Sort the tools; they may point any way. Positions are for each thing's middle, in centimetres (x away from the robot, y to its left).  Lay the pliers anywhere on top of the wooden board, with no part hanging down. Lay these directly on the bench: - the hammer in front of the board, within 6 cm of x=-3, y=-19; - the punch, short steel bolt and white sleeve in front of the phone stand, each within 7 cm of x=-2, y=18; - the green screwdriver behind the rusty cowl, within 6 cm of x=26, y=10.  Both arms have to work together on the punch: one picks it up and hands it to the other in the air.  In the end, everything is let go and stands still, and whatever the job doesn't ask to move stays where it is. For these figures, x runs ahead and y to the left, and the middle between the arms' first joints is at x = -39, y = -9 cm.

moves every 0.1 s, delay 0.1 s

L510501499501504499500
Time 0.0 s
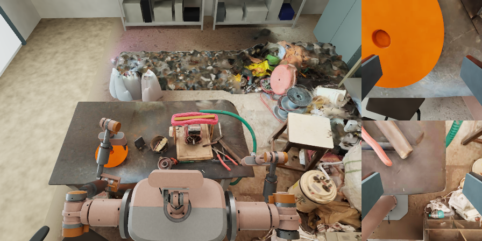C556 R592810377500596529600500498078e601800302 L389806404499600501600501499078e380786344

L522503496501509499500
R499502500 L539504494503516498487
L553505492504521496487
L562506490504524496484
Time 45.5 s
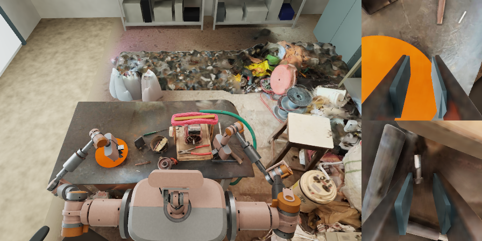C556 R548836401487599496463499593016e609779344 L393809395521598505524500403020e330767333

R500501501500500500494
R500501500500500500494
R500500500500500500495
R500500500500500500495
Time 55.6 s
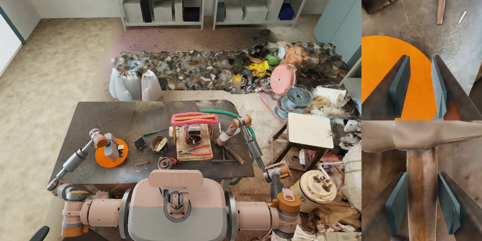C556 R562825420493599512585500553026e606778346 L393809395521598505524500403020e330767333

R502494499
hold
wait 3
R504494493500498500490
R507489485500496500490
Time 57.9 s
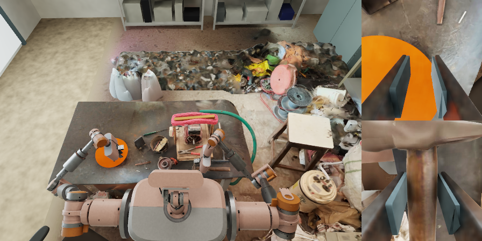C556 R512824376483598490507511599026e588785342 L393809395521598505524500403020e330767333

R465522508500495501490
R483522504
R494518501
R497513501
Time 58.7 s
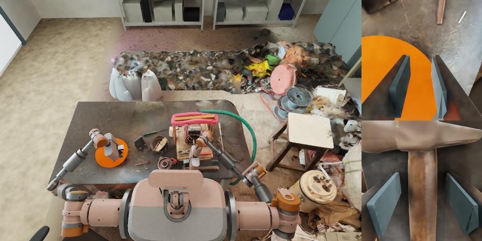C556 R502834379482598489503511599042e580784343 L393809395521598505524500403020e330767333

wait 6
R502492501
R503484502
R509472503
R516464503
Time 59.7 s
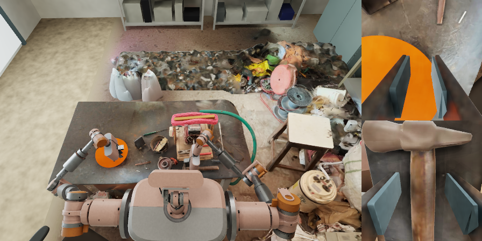C556 R503828380482598489502512599042e581783345 L393809395521598505524500403020e330767333

R528464502
R536467501
R538472500
R536475499
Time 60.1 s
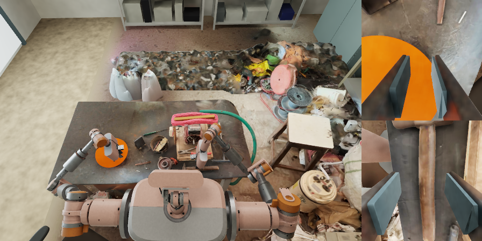C556 R516814379482598489502512599042e588781347 L393809395521598505524500403020e330767333

R526482499
R517488500
R508495500
R503499500
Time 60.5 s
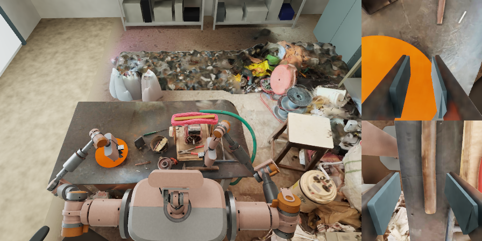C556 R524809379482598489502512599042e594780347 L393809395521598505524500403020e330767333

hold
hold
hold
hold
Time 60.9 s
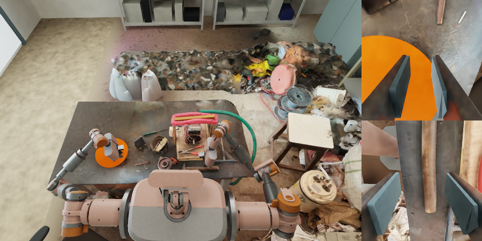C556 R524809379482598489502511599042e594780347 L393809395521598505524500403020e330767333

hold
hold
hold
hold
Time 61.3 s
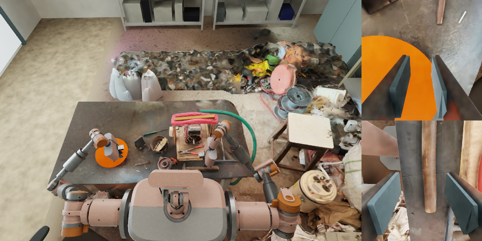C556 R524809379482598489502511599042e594780347 L393809395521598505524500403020e330767333

hold
hold
hold
hold
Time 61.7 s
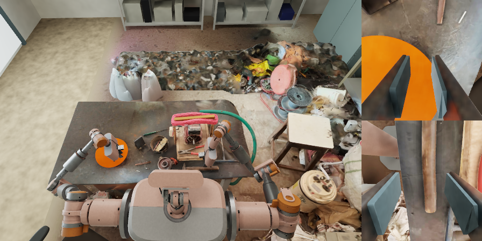C556 R524809379482598489502511599042e594780347 L393809395521598505524500403020e330767333

done
